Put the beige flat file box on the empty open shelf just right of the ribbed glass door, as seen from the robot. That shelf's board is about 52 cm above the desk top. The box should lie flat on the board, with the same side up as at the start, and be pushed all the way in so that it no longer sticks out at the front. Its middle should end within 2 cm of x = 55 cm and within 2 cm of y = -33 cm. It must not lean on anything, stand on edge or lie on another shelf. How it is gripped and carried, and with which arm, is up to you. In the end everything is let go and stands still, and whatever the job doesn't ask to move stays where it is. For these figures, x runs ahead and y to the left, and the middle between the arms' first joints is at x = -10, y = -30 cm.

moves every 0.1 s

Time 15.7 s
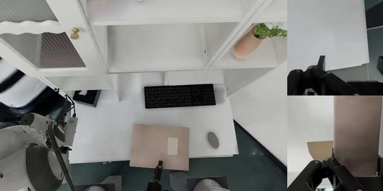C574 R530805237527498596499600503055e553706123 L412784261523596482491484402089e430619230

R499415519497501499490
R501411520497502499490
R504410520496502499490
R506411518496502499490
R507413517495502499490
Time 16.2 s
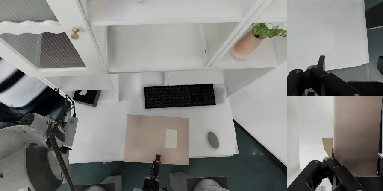C574 R524774245526496596499600504055e557687120 L412784261523596482491484402089e430619230

R507414515495502499490
R508415514495502498490e530434502
R508417514495502498490e534437504
R508419514495501498490
R507421515496500498490
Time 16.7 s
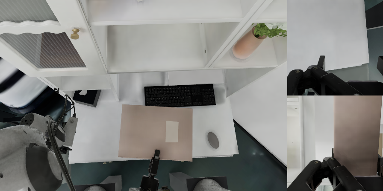C574 R520741251526496597498600504055e567669119 L412784261523596482491484402089e430619230

R507423516495501498490
R506425517495501498490
R505425518496501498490
R503426519496501498490
R502426519497500498490
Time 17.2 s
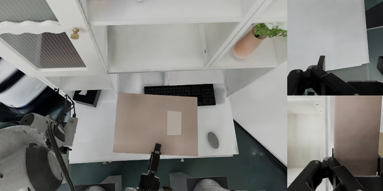C574 R518710256525499597498600502055e581657122 L412784261523596482491484402089e430619230

R500425519
R498423519
R497430518
R497437517
R497453513e502505498
